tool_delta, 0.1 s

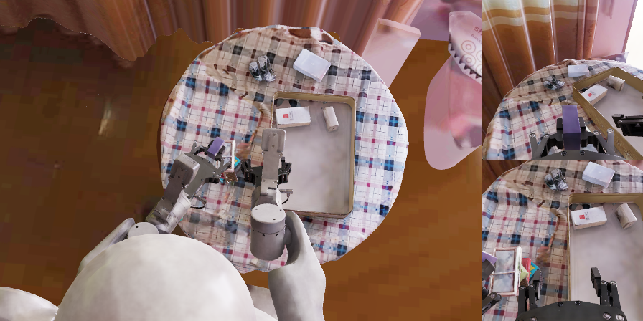R 57 1149 343, 3 71 71, 100 -1 -4, 64. L -51 1136 368, 51 24 82, 85 0 -53, 18. Camera 1295, 0 96 29, 100 0 0

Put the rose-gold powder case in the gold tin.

R500468500501500500499 L496470483500500500493
